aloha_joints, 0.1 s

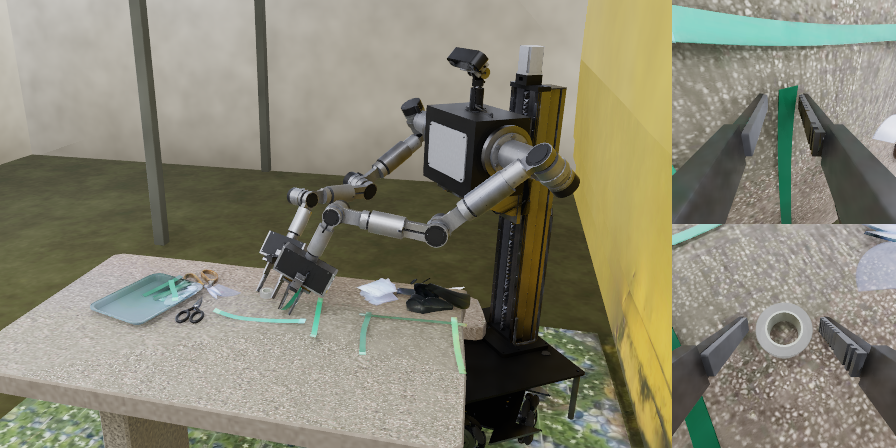R joints 151 -102 -107 -35 15 58 -8, 643 -55 16, 55 28 -79, 45 -89 0, 59. L joints -132 -115 118 -49 2 72 -92, 619 77 21, 38 -19 -90, 73 -53 42, 26. Camera 1026 1618 851, -32 -88 -34, -94 34 0
[-2.310, -2.001, 2.066, -0.849, 0.031, 1.249, -1.608, 0.28, 2.627, -1.775, -1.872, -0.614, 0.256, 1.020, -0.147, 0.64]

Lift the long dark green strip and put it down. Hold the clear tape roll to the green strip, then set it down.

[-2.310, -2.001, 2.066, -0.849, 0.031, 1.249, -1.608, 0.28, 2.627, -1.774, -1.871, -0.619, 0.255, 1.025, -0.146, 0.65]
